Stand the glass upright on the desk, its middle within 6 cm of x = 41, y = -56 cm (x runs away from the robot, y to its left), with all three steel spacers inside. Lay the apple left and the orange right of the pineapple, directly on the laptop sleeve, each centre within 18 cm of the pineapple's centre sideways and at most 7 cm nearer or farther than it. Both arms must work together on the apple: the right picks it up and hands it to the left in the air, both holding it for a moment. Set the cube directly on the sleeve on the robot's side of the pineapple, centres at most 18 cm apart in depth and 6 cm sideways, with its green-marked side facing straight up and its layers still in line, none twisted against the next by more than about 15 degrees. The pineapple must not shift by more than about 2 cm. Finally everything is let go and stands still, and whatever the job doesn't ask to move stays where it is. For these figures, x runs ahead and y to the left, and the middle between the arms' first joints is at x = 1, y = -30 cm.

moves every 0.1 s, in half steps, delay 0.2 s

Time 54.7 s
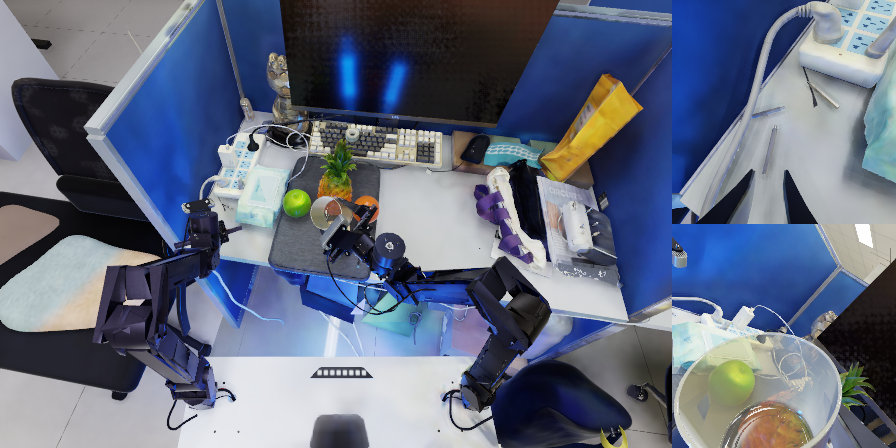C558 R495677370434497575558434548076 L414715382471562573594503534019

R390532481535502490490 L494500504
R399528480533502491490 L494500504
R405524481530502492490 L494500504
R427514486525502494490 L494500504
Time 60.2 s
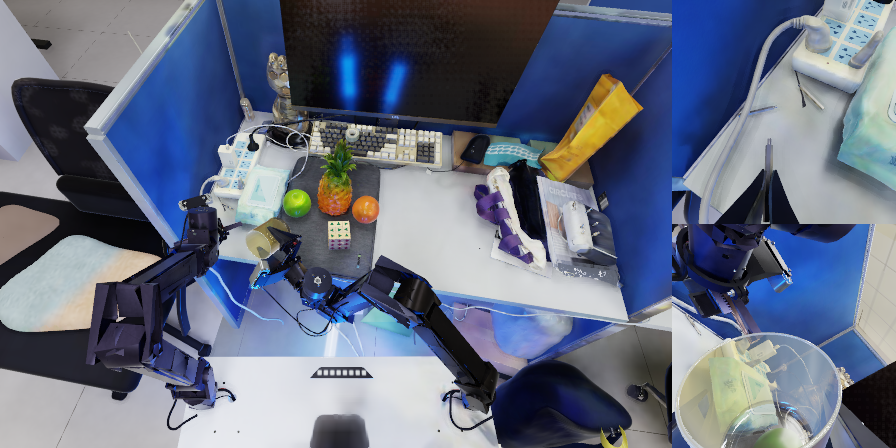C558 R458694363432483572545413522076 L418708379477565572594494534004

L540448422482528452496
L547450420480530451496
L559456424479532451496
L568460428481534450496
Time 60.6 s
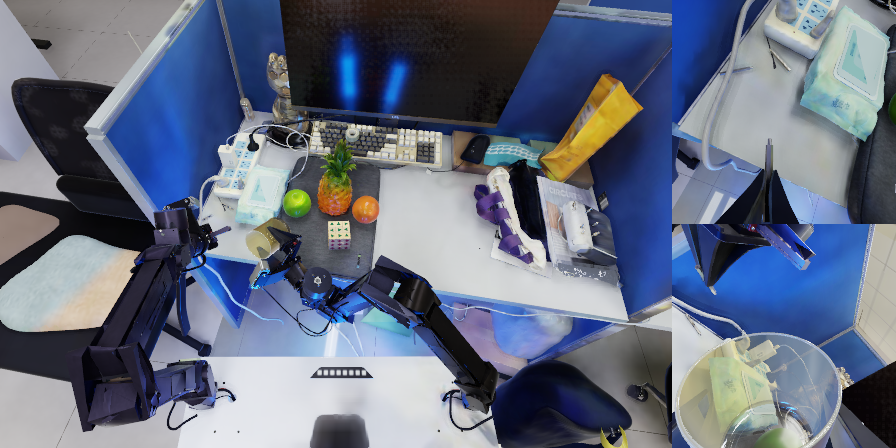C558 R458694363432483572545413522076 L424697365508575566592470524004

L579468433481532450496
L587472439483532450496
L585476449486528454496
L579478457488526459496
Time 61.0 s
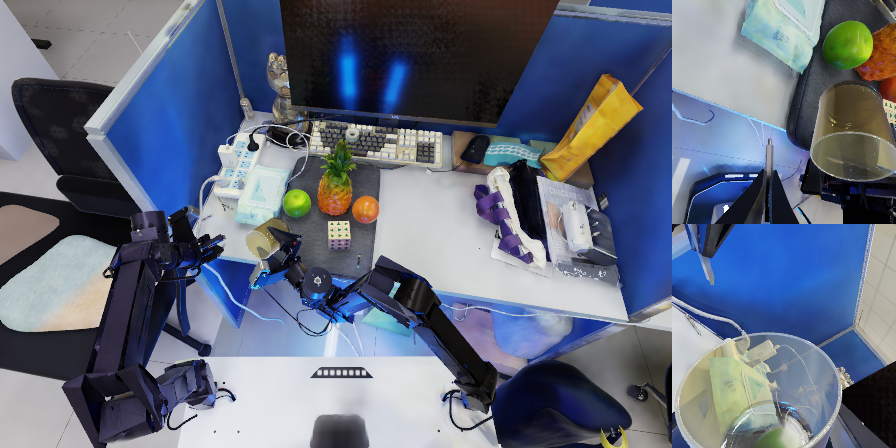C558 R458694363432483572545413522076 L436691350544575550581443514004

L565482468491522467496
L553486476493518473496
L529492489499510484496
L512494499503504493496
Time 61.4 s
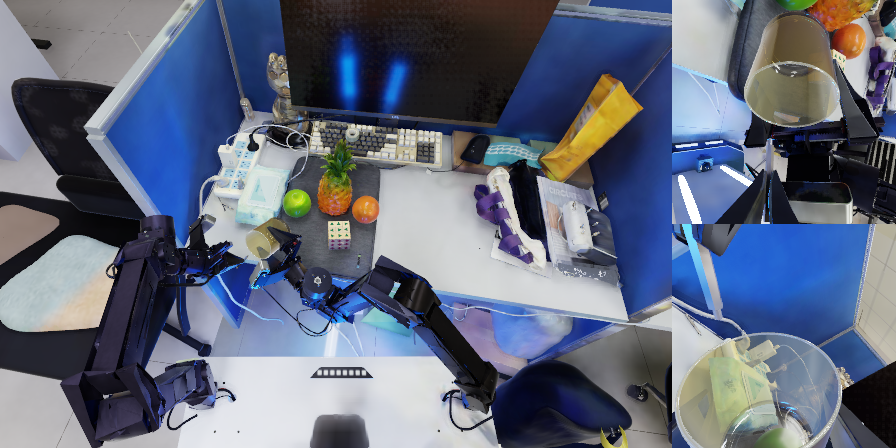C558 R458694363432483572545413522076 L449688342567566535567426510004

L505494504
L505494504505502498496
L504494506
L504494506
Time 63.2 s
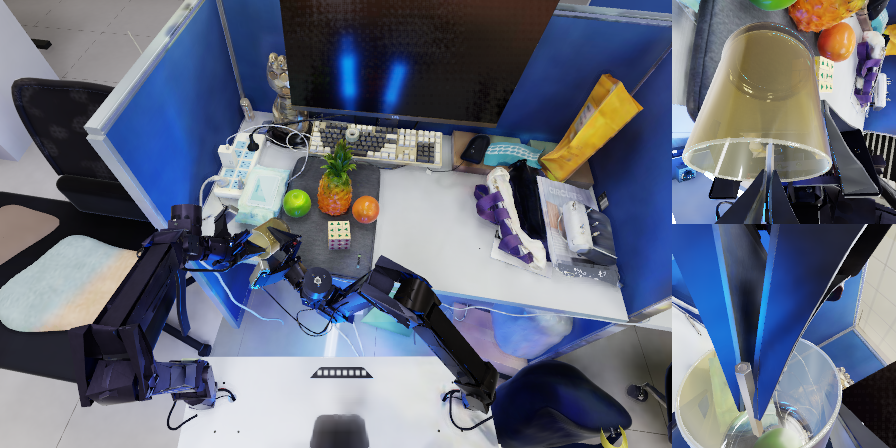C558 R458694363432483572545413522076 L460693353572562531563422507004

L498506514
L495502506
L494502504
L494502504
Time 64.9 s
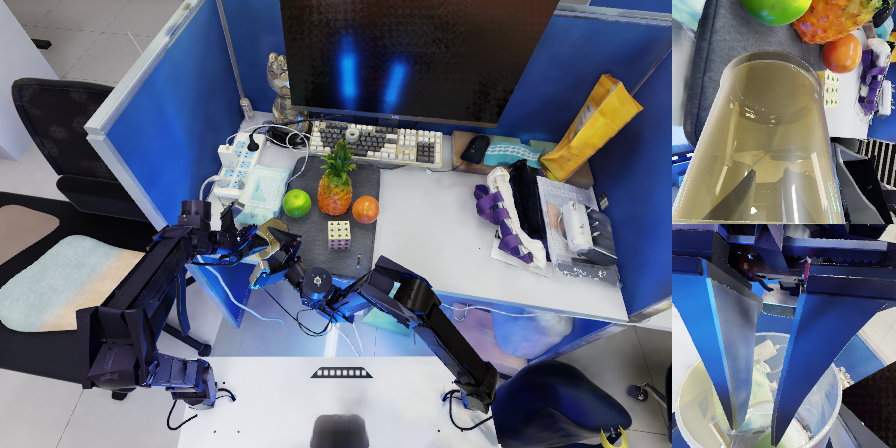C558 R458694363432483572545413522076 L461696357571563533564423508019

L489490482
L477480463
L468470439
L466466425
L470468431498508499500
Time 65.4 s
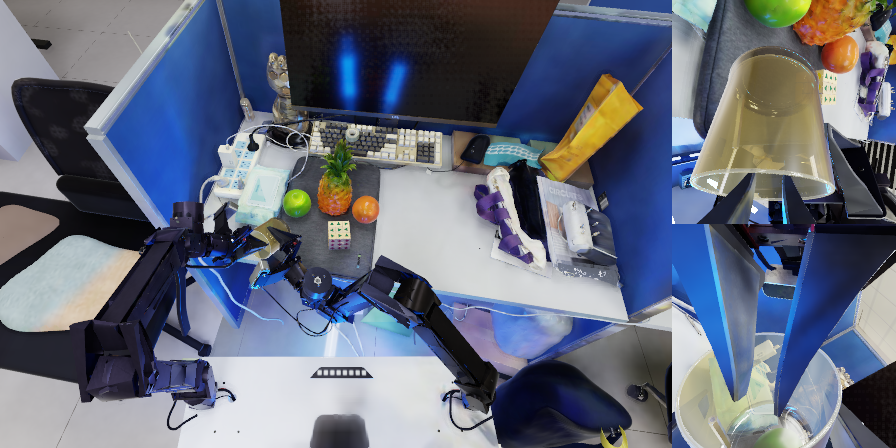C558 R458694363432483572545413522076 L457692354570563535564424508019

L475472445500510500500
L479478473506518507500
L483482494511526514500
L480490524520538524500
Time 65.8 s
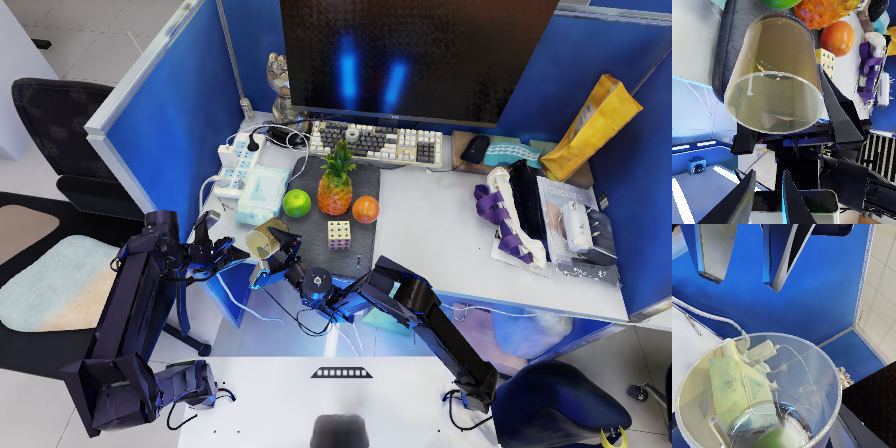C558 R458694363432483572545413522076 L450686344569564533566425506019

L476496544526546534500
L472498562533558544500
L470498570535566549500
L468506571534570551500
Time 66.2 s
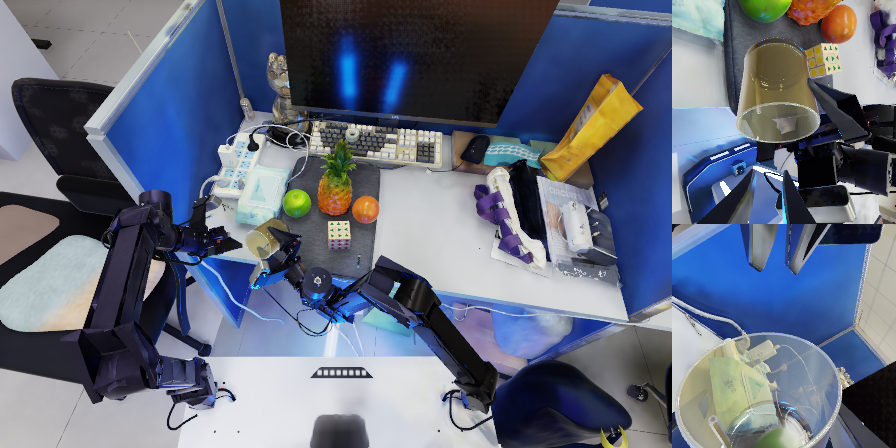C558 R458694363432483572545413522076 L446683352565571527576439479019

L466512570534572551500
L465522572530576549500
L464530574527578547500
L465544572522580548500
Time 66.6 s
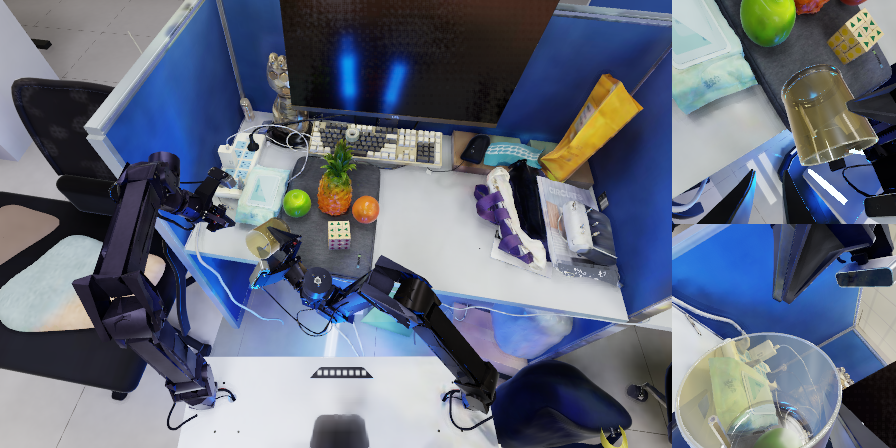C558 R458694363432483572545413522076 L439684368550584521571474435019

L466550570519582546500
L466560570515584544500
L465566567513584543500
L466566566510582542500
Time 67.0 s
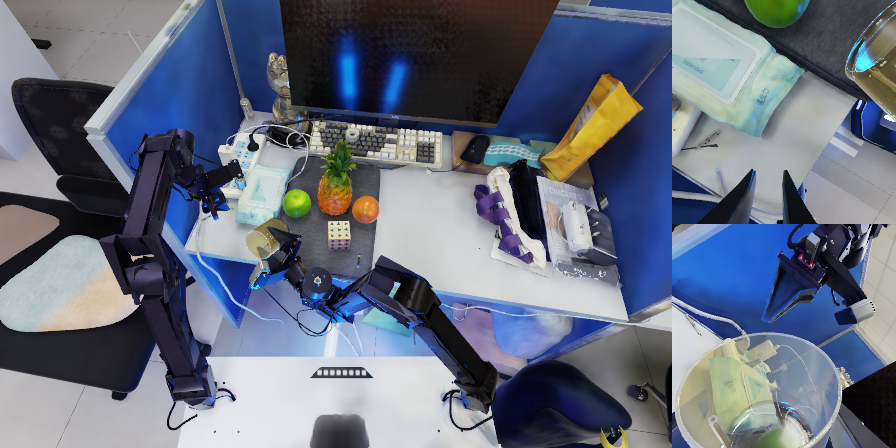C558 R458694363432483572545413522076 L432692385532594515533504406019

L468562565508580541500
L470560550506566536500
L472558538503554528500
L471552524501532516500
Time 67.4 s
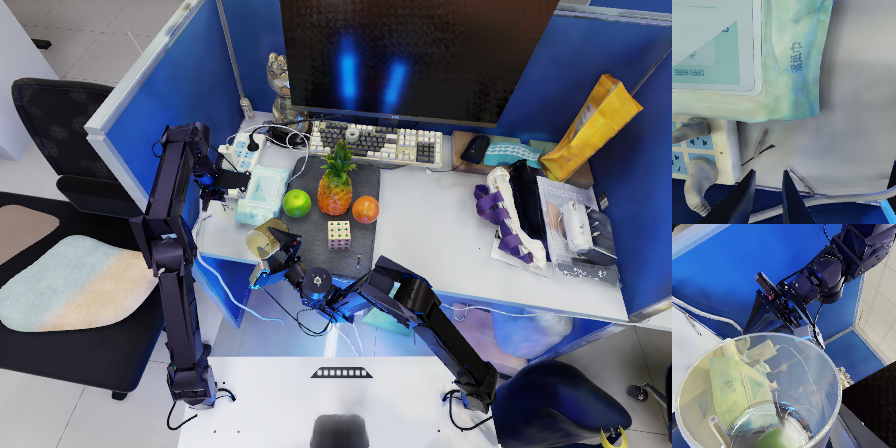C558 R458694363432483572545413522076 L426705399513598512481514403019

L469550510500516509500
L478530501498506504500
L492512498
L502502496
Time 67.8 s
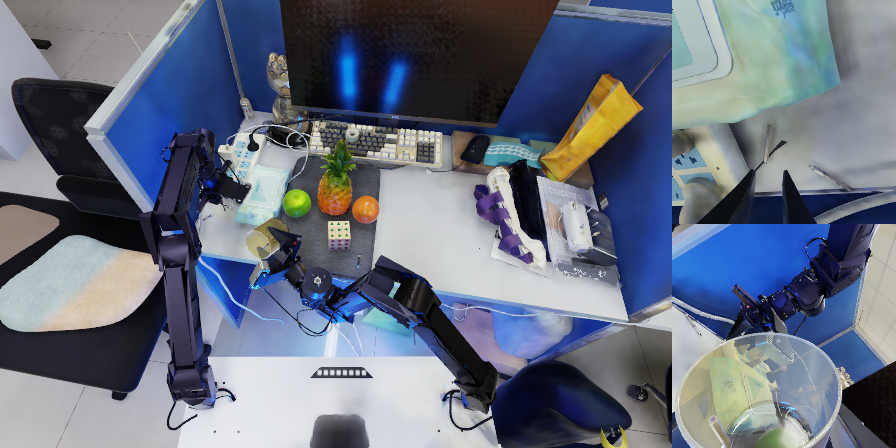C558 R458694363432483572545413522076 L420715404505599512462513408019

L504502495
L502502495
L502502495
L502502495
L502502495
hold
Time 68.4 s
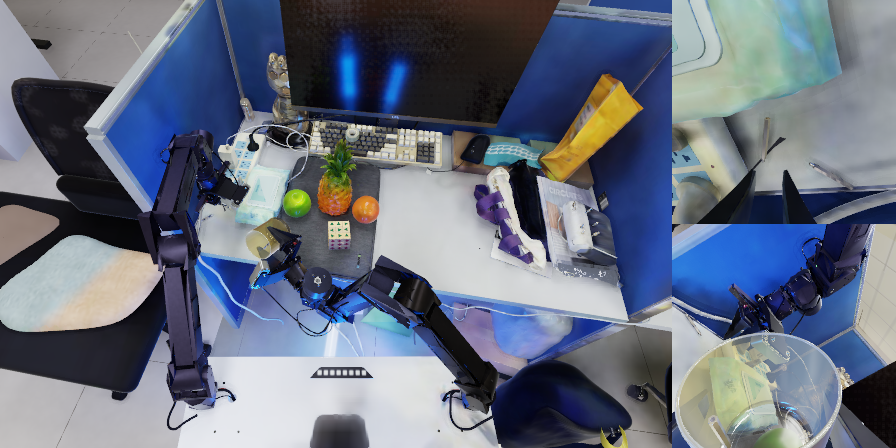C558 R458694363432483572545413522076 L420716404505599512462513409019

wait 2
L501518507501508503500
L501536516503514503500
L503546521505516504500
L502544521505514504500
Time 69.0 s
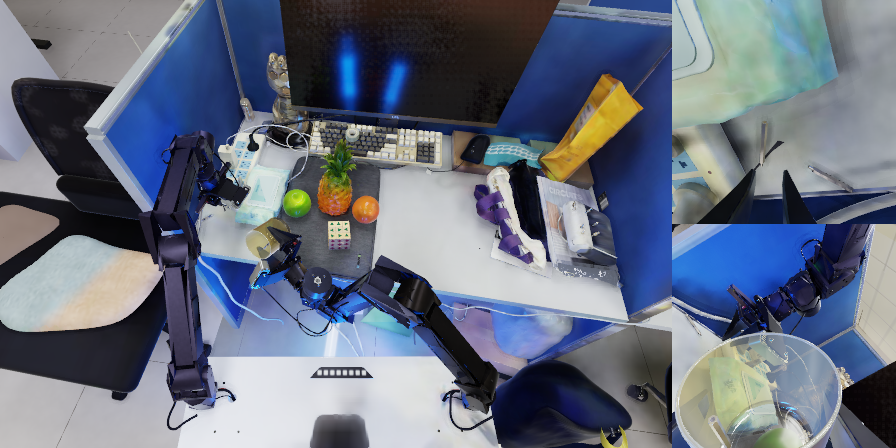C558 R458694363432483572545413522076 L420717404505599511459512410019

L501530518503508503500
L499524513
L499512506
L499502506
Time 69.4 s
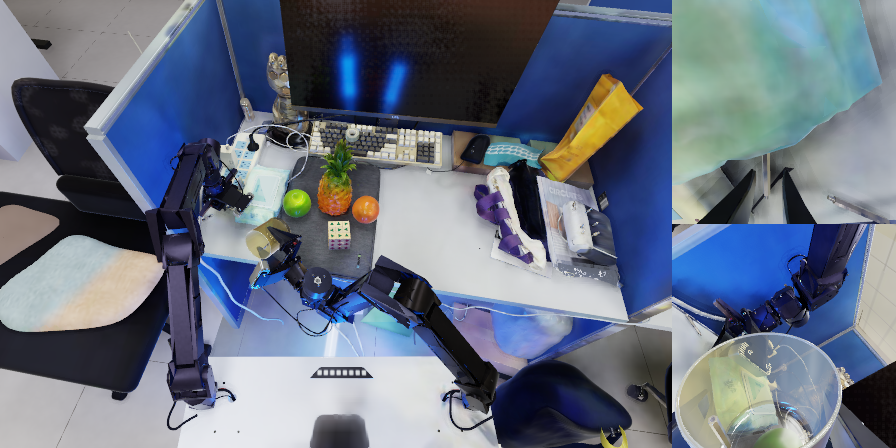C558 R458694363432483572545413522076 L421726407504599511452512413019

L499502506
L499502506
L499502506
L499502506
L498502505
L498500505
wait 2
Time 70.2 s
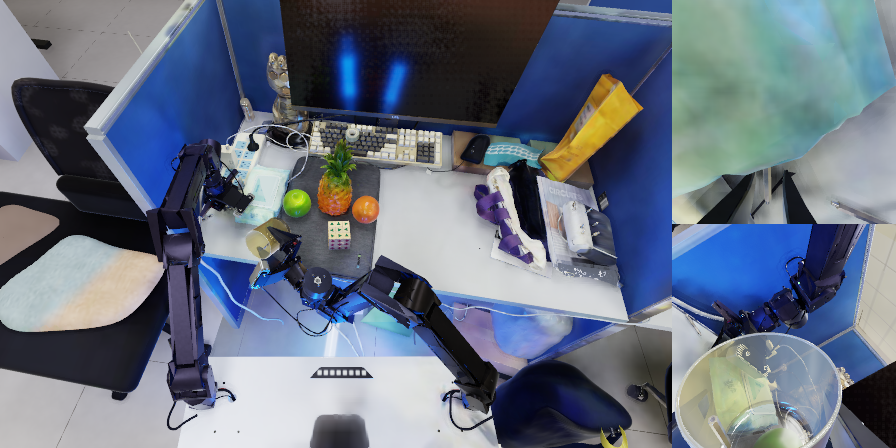C558 R458694363432483572545413522076 L421726407504599511452512413019

hold
hold
hold
L501502498500500500481
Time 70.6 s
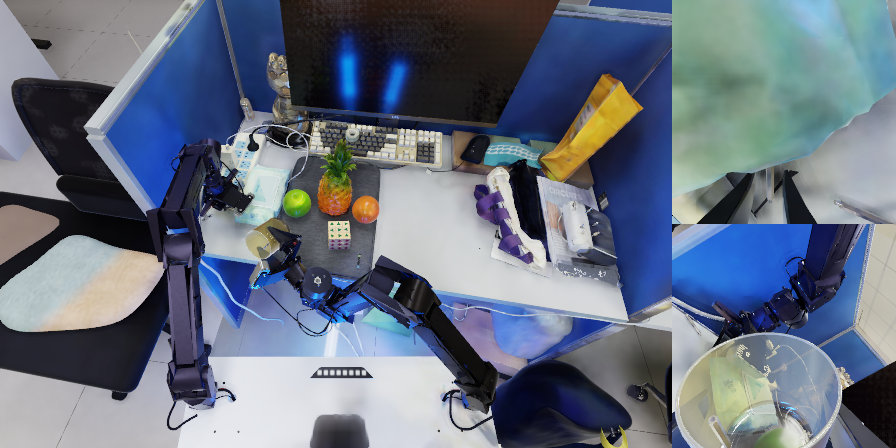C558 R458694363432483572545413522076 L421726408504599512452513413019

L501502498500500500481
L502500501501500498494
hold
hold
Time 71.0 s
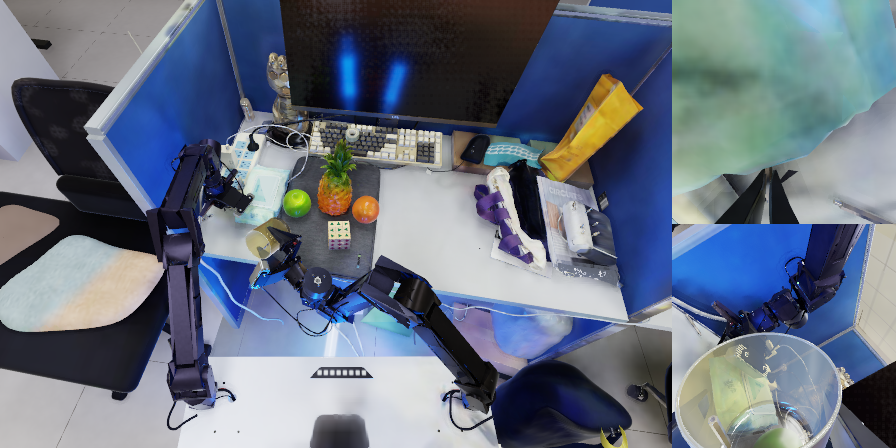C558 R458694363432483572545413522076 L420726408503599512452512413004

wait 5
L502480492
L500458487
L502436477
L501418474
L513412477503494499496
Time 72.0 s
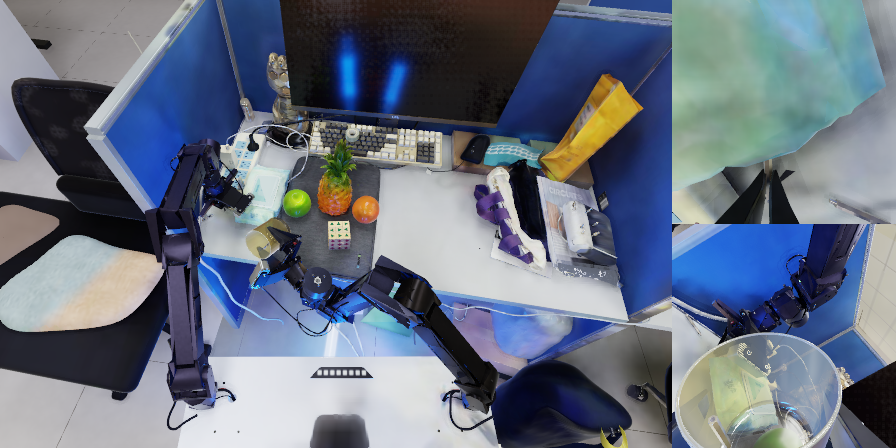C558 R458694363432483572545413522076 L421724406505599512452512413004

L524416476500488496496
L532406460499468484496
L530396443498448475496
L526384433500434467496
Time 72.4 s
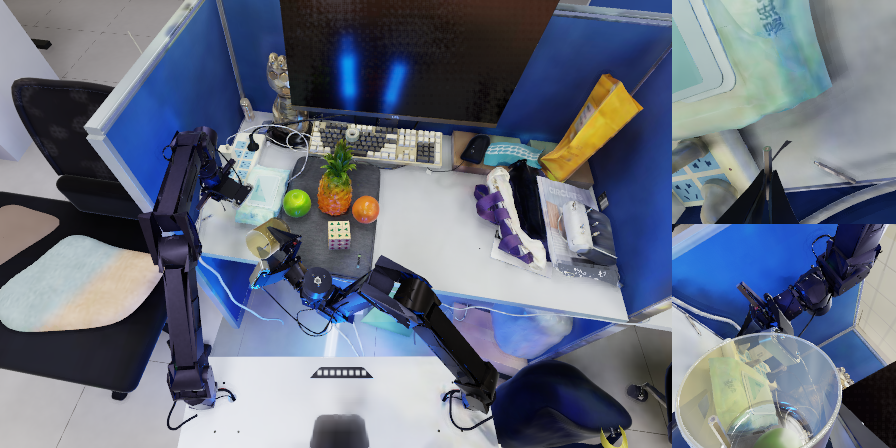C558 R458694363432483572545413522076 L424710402507599513457515411004

L526382433499426464496
L528386429496424461496
L531392426495422458496
L532410425493422457496
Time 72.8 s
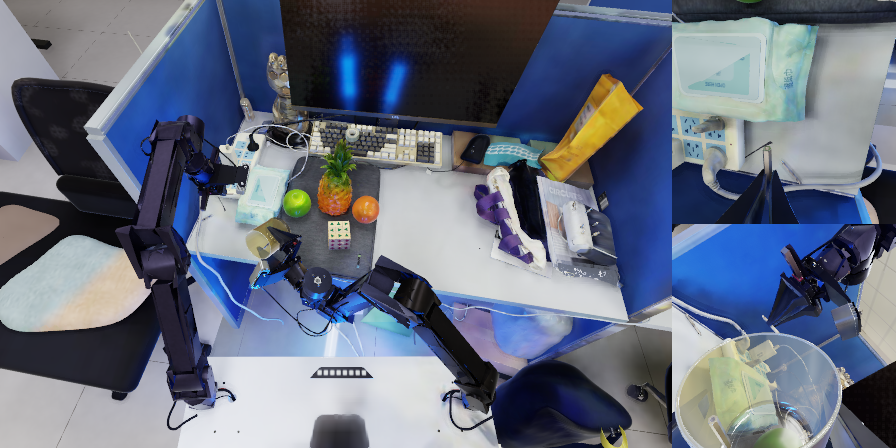C558 R458694363432483572545413522076 L431689391521596519498520402004

L533424427489422456496
L533450432488424455496
L533468434487426452496
L534494436483428450496
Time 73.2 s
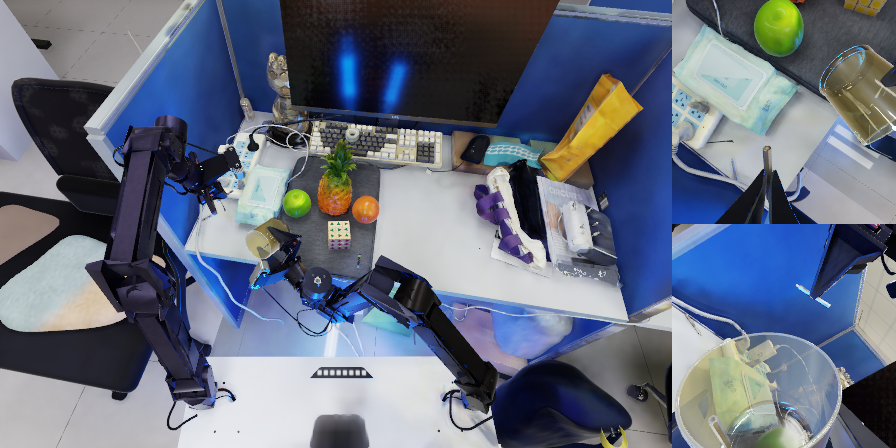C558 R458694363432483572545413522076 L437673377535590527548508413004

L532510440482430448496
L532532440479432444496
L534544441479434444496
L531546446480440447496
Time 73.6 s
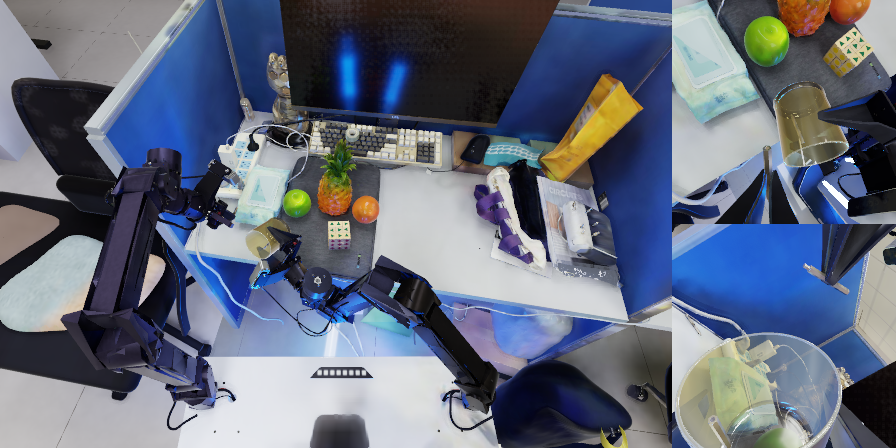C558 R458694363432483572545413522076 L444675362548581535579478443004

L528542453483444450496
L521530468488456459496
L516520479490464469496
L510504493497480483496
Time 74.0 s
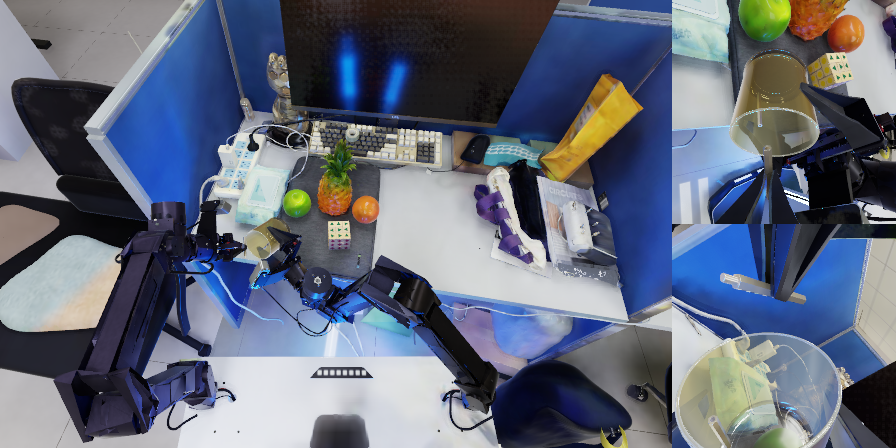C558 R458694363432483572545413522076 L450686349558569543581446479004

L501494503501490494496
L498490508
L498492505
L498494505
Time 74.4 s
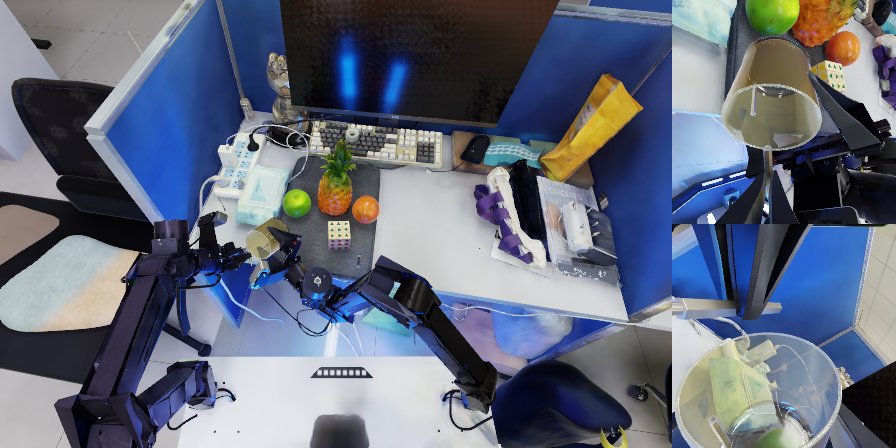C558 R458694363432483572545413522076 L452688347559565548577437491004

L498494504
L498494504
L497496503
L497498503
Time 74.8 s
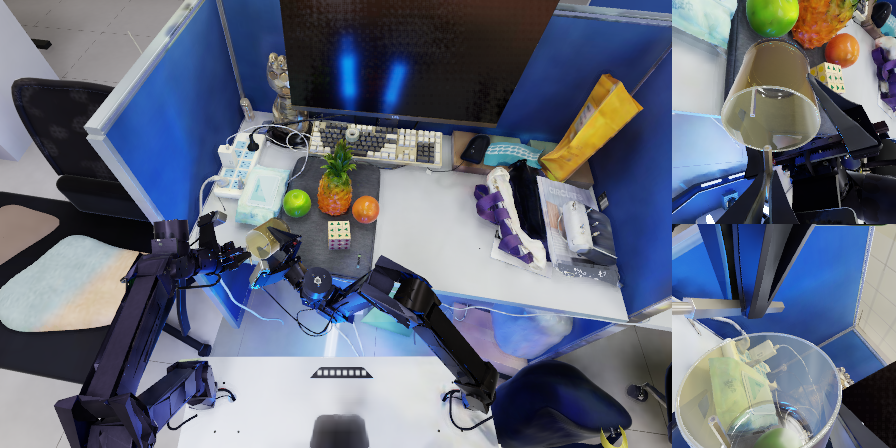C558 R458694363432483572545413522076 L452688347559565548577437491004

hold
hold
hold
hold
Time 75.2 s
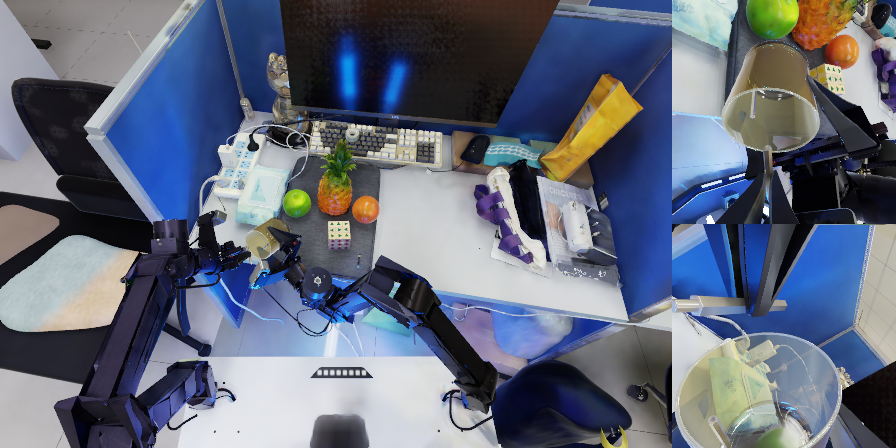C558 R458694363432483572545413522076 L452688347559565549577437491004

L505504518
L513508534
L520516547
L524522548
L523522546
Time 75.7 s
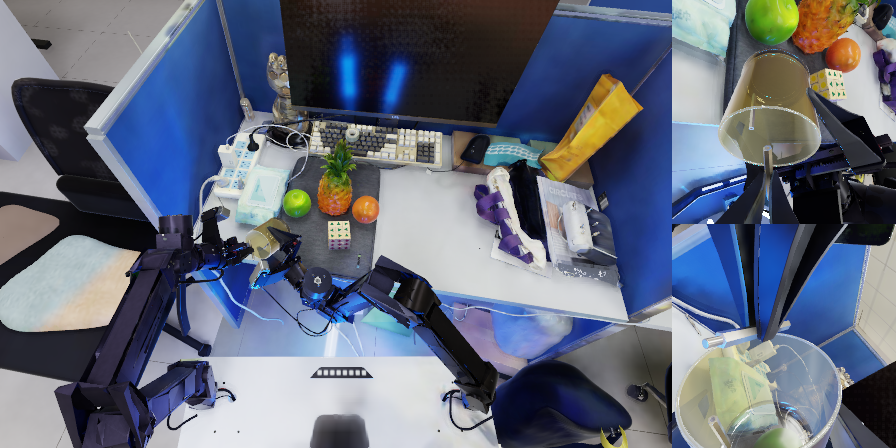C558 R458694363432483572545413522076 L454689351559565548577437491004

L520520542
L513512526
L504504511
hold
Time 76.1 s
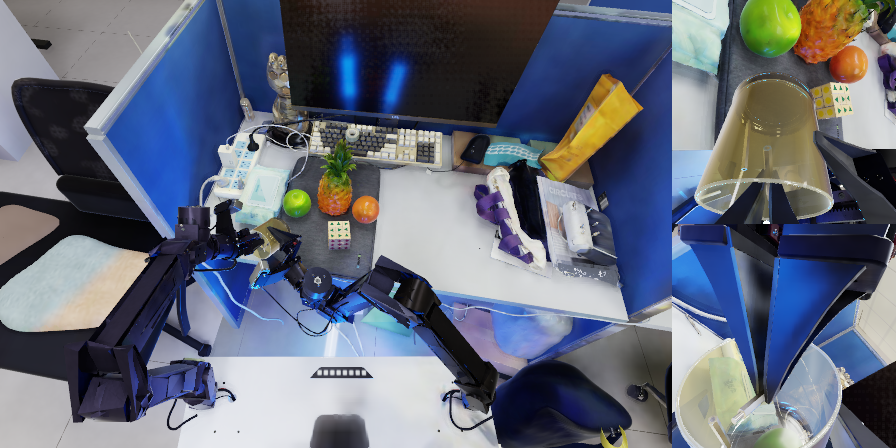C558 R458694363432483572545413522076 L458693359559565548577437491004

hold
hold
L500502500498500499515
L500502500498500499515
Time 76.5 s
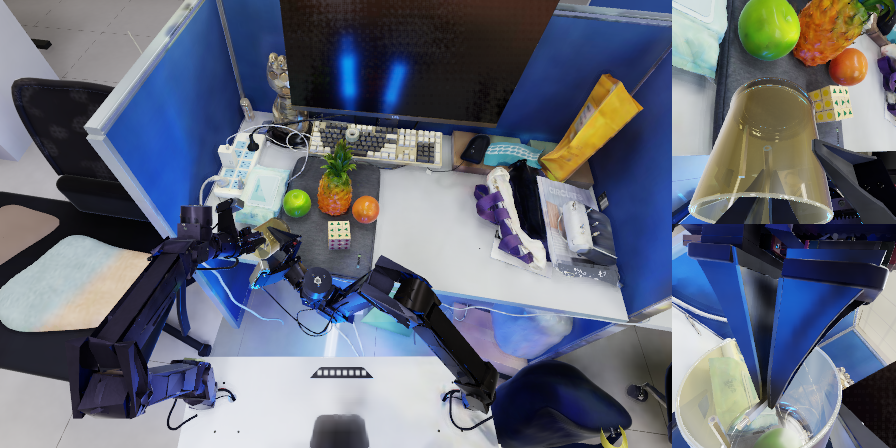C558 R458694363432483572545413522076 L458693360559565549577437490004

L500500500500500500511
hold
hold
hold
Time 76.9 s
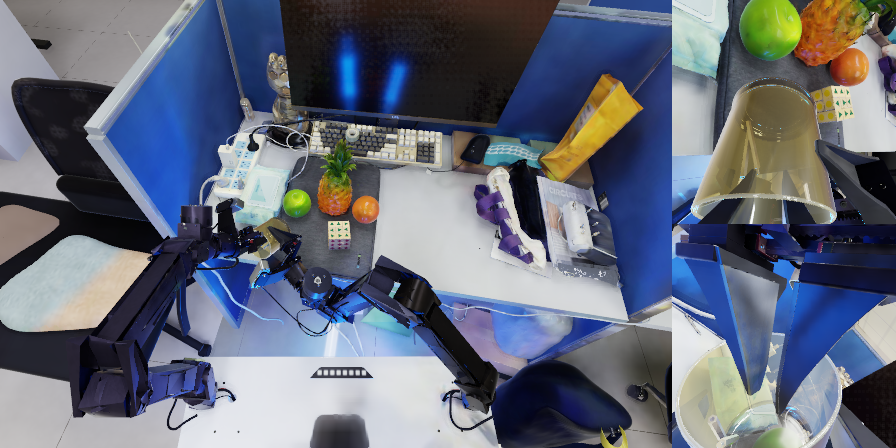C558 R458694363432483572545413522076 L458693360558565549577437491018

hold
L489490482
L477478463
L470474445
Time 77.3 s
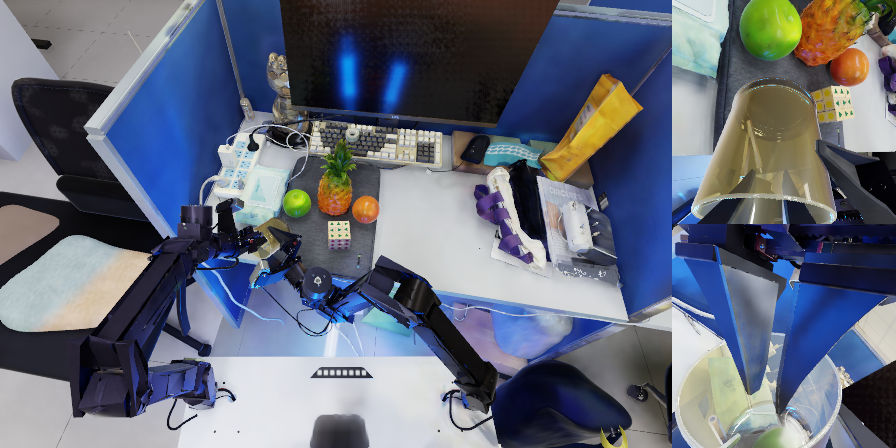C558 R458694363432483572545413522076 L458693360558565549577437491019

L469478438496502500500
L469486453495492502500
L470494473493484506500
L466504502493470510500
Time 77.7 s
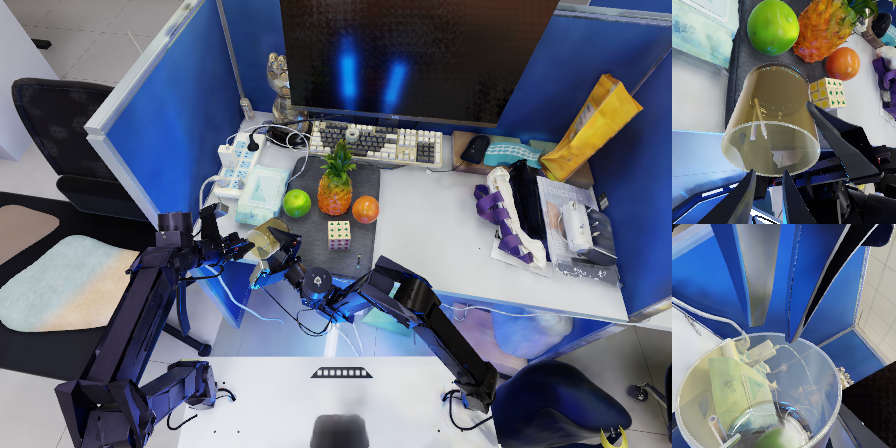C558 R458694363432483571545413522076 L452687351557564551578438492019

L461514522492458514500
L454516543493446516500
L447518553492436518500
L443522557493430521500
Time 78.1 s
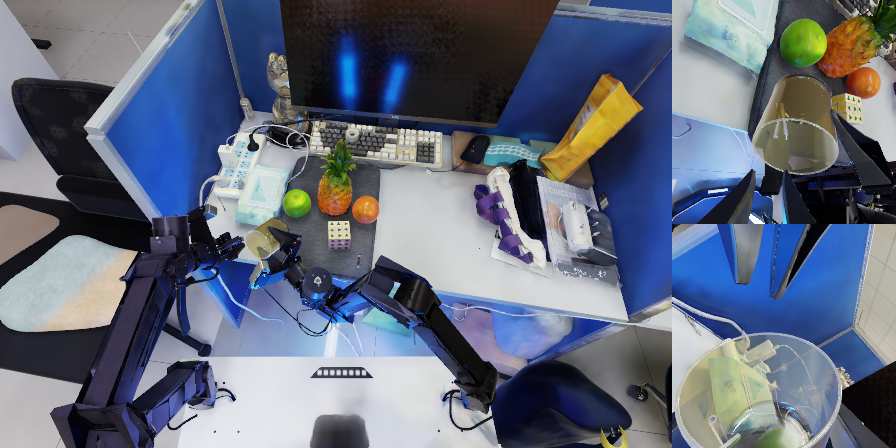C558 R458694363432483571545413522076 L446687352542569559582443509019

L442520559494428522500
L441522557494426523500
L442524555494426523500
L442528550495426524500
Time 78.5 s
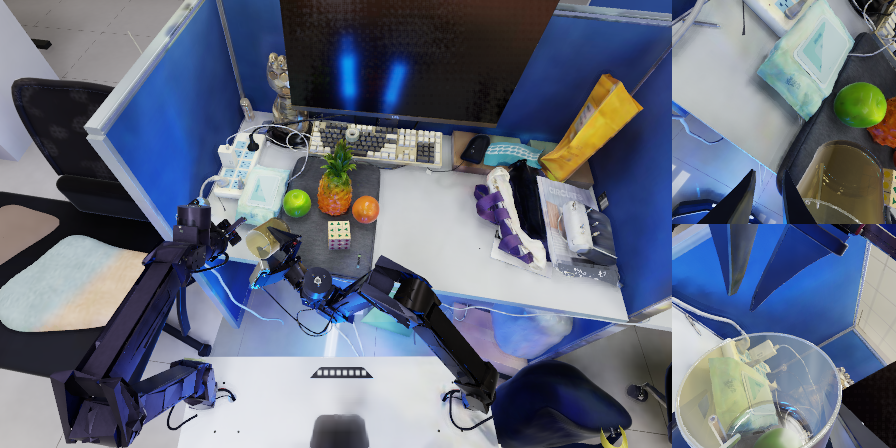C558 R458694363432483571545413522076 L437691363506577564578456545019

L442530546495426524500
L444532540495426524500
L446536537495426526500
L446540532493426525500
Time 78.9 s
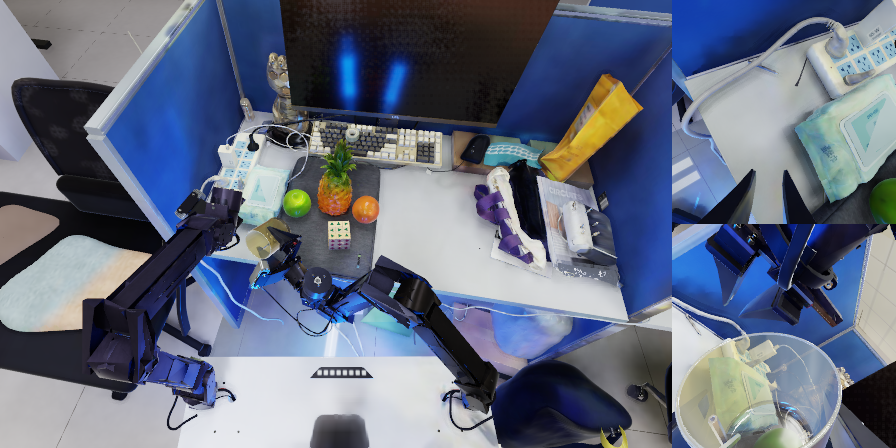C558 R458694363432483571545413522076 L428697374467577554555469577019

L445540528492428527500
L448538522492430527500
L449534521491432529500
L450532512493444525500
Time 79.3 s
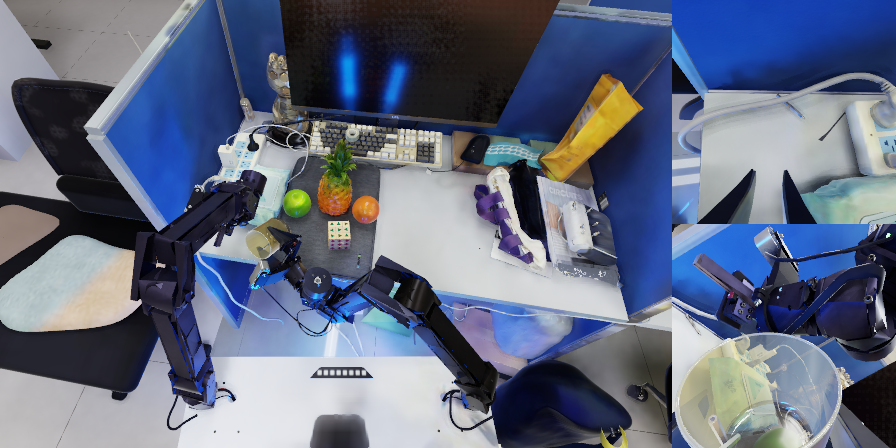C558 R458694363432483571545413522076 L421706384438573529520478596019

L452532504492454523500
L456532500494472517500
L457536493493486515500
L471518496495496511500
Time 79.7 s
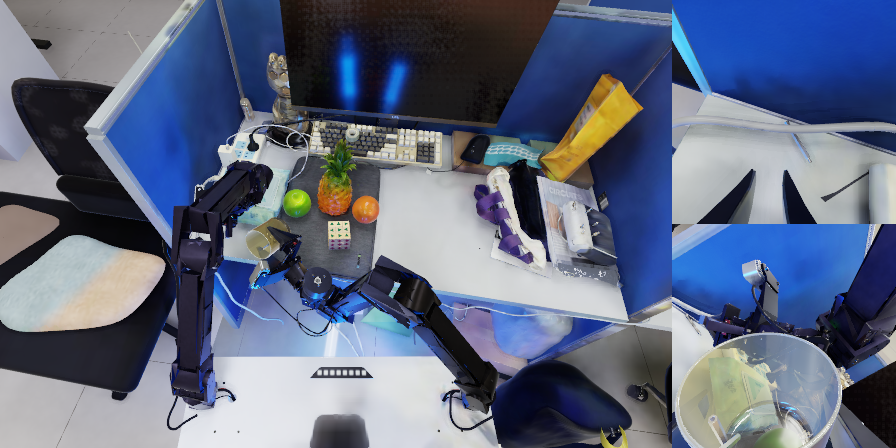C558 R458694363432483571545413522076 L414715389425566504488481598019

L484502497496500509500
L491492496497502507500
L494492495497502507500
L494492495497502507500
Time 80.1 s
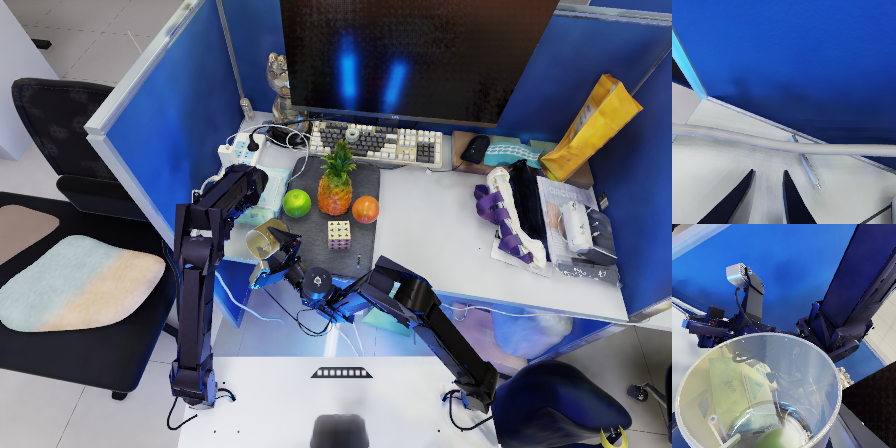C558 R458694363432483571545413522076 L410719389424565499484482597019

L493492492496502509500
L494494493495502506500
L496496494
L497496497
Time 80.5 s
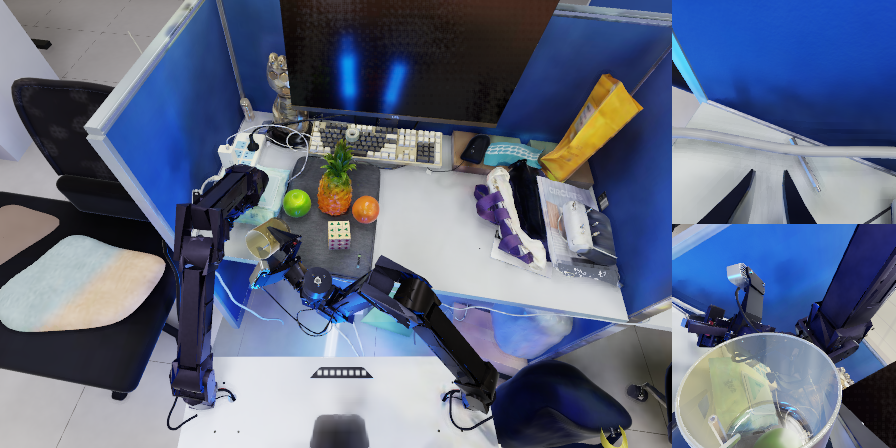C558 R458694363432483571545413522076 L410719389422563499485482597019

hold
hold
hold
L492510518501500498500
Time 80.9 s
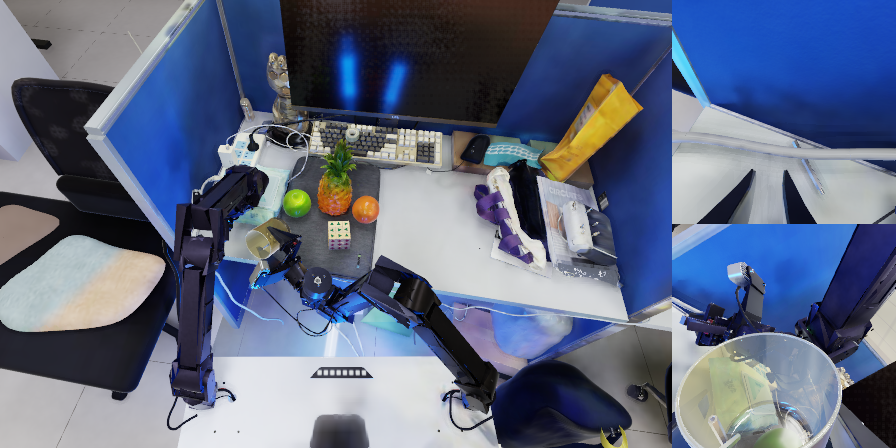C558 R458694363432483571545413522076 L409719388422562499485483598019

L486522535502500495500
L483532536501500494500
L485536528499500493500
L492532523498500495500
L496528523
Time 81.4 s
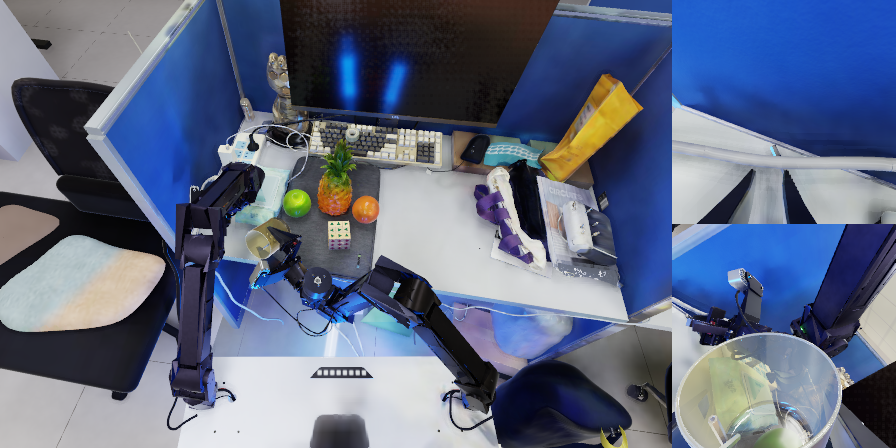C558 R458694363432483571545413522076 L406721393422563500485482597019

L499522513
L501516503
L502512501
L504510502
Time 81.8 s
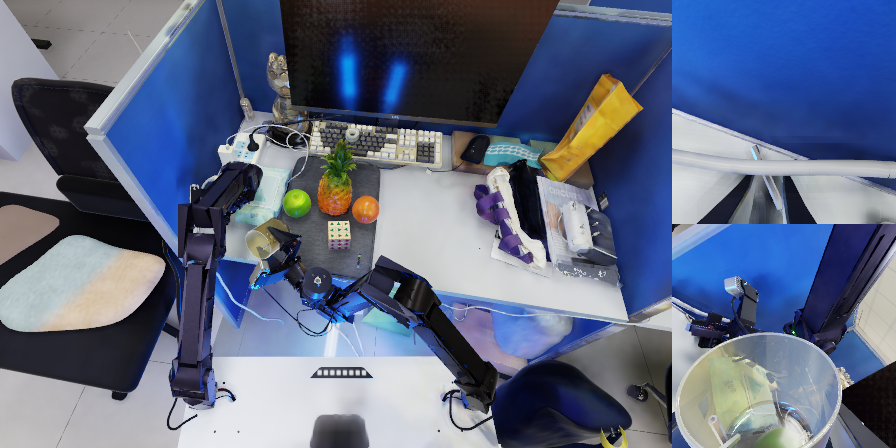C558 R458694363432483571545413522076 L405724397423563500486483597019

L504510502
L504512500
L503510499
L502506501
hold
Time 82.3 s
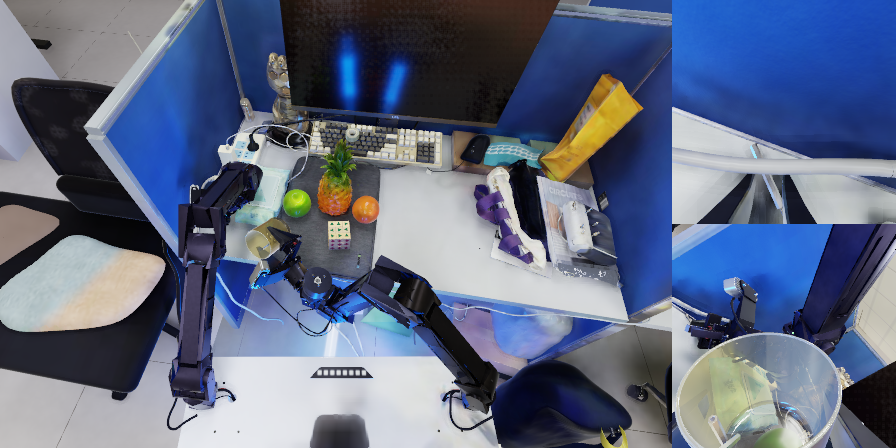C558 R458694363432483571545413522076 L405725397423564500485483598019

hold
hold
hold
L500500500503500499481
L500500500501500498481
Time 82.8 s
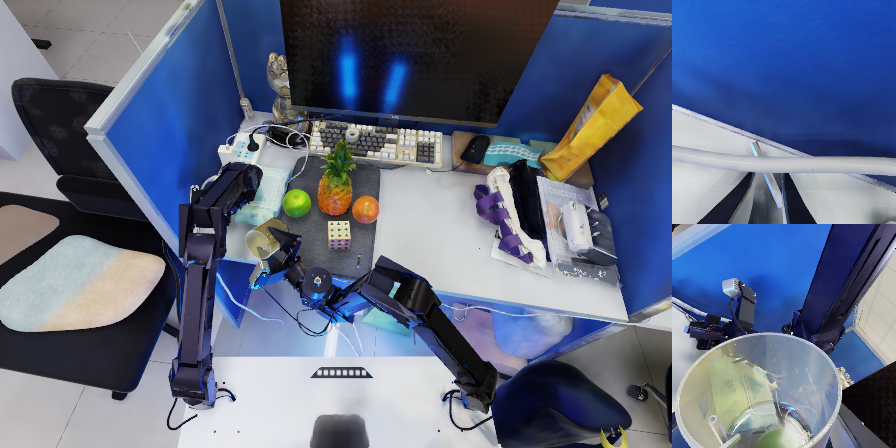C558 R458694363432483571545413522076 L405725397424565499485484598019

L501500498501500498494
hold
hold
hold
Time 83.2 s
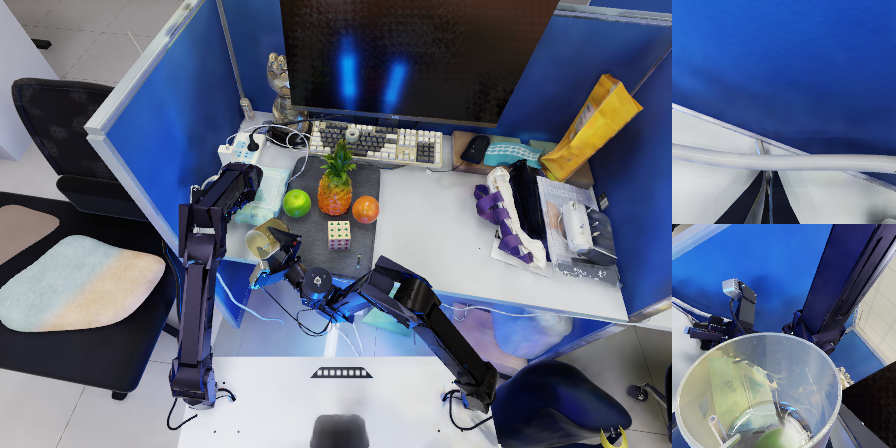C558 R458694363432483571545413522076 L406725397424565500485483597005

hold
hold
hold
hold
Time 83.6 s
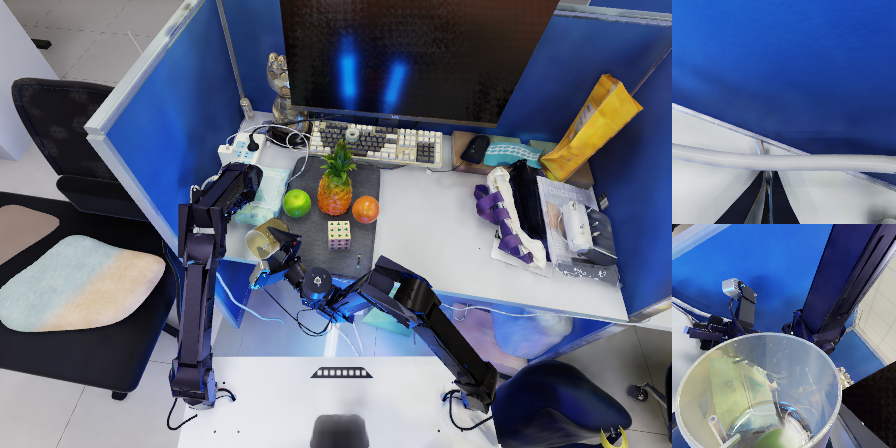C558 R458694363432483571545413522076 L406725397424565500485482597005

L507488484
L517476468
L529462460
L537448462
L539440472505506502496
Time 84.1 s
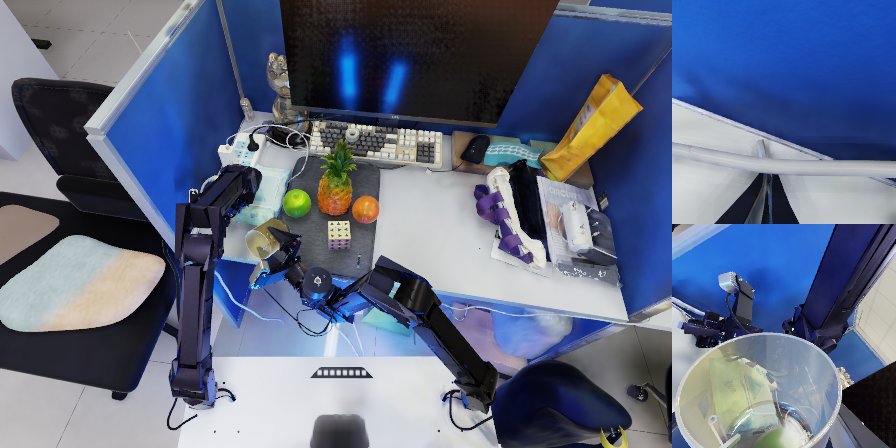C558 R458694363432483571545413522076 L406724392425566498484485598004

L535440481504508500496
L528444478508518493496
L522448471510526487496
L521448468517538481500
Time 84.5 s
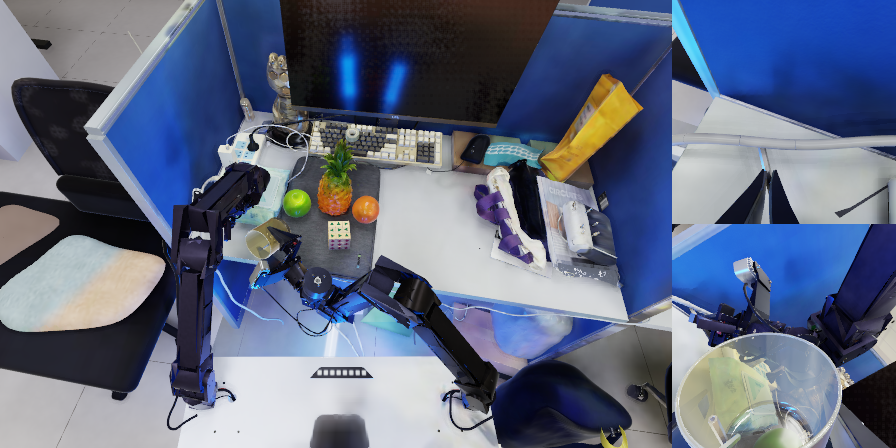C558 R458694363432483571545413522076 L413715386427568502488484598004

L522448462519546478500
L526446461521552474500
L532450464523556469500
L534454463523556469500
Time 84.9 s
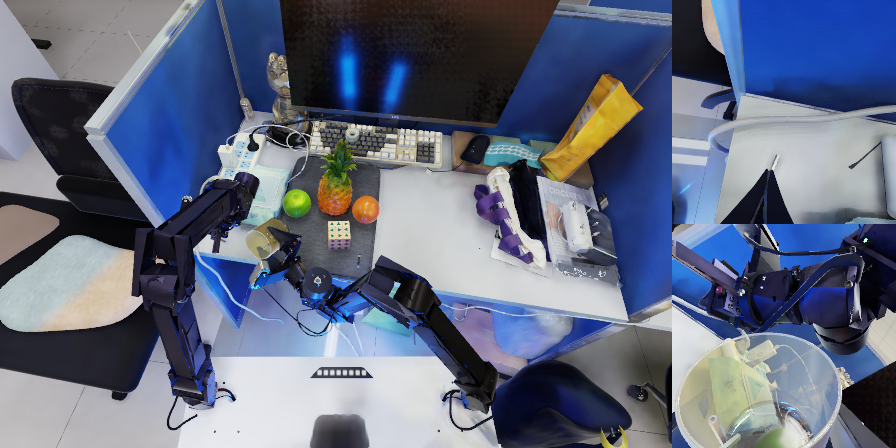C558 R458694363432483571545413522076 L417707375442578523507477597000

L500500500500500500500
L500500500500500500500
L500502487
L503476497510506498500
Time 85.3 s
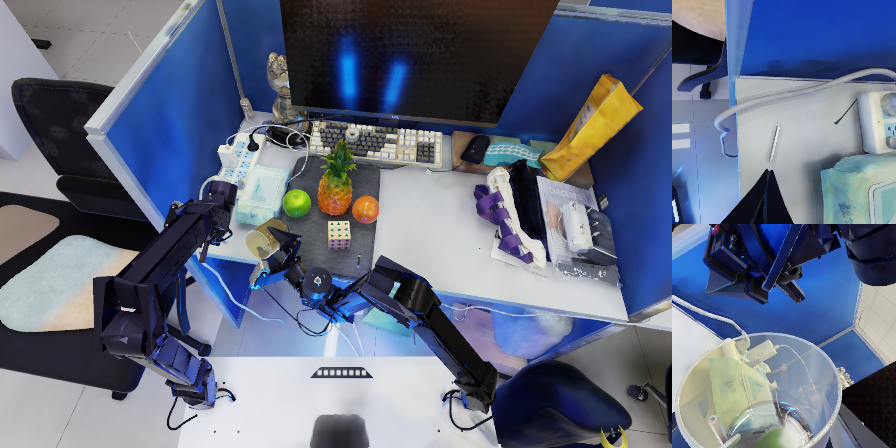C558 R458694363432483571545413522076 L420703370459583537521469593000

L503490512506502501500
L503496508
L503494508
L503494508
